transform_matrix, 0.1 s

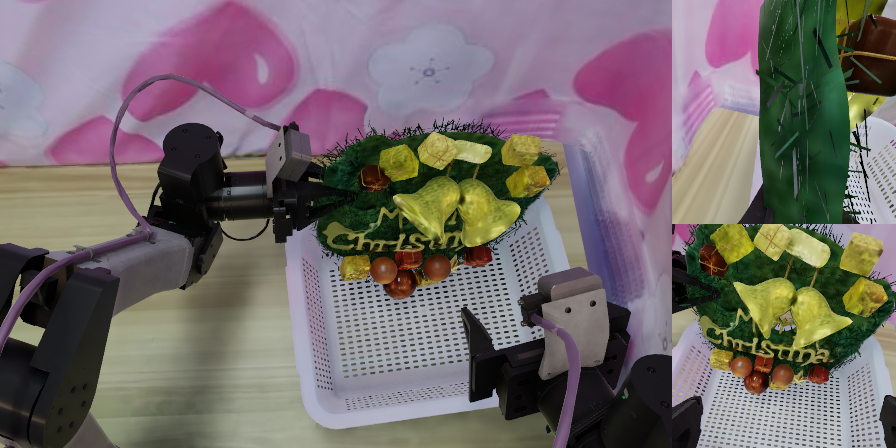R 190 -191 290, 83 25 -50, 29 -96 0, 89. L 351 -27 190, 13 -99 -8, -95 -15 26, 12. Camera 57 -26 839, 36 1 -93, 4 -100 0
right matrix: 0.475 0.289 0.831 0.190 0.147 -0.957 0.249 -0.191 0.868 0.004 -0.497 0.290; gripper: 0.089
left matrix: 0.272 -0.954 0.130 0.351 -0.043 -0.148 -0.988 -0.027 0.961 0.263 -0.081 0.190; gripper: 0.012

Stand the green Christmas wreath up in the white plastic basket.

right matrix: 0.475 0.289 0.831 0.190 0.147 -0.957 0.249 -0.191 0.867 0.003 -0.498 0.289; gripper: 0.090
left matrix: 0.232 -0.969 0.089 0.372 -0.042 -0.101 -0.994 -0.027 0.972 0.227 -0.064 0.182; gripper: 0.000
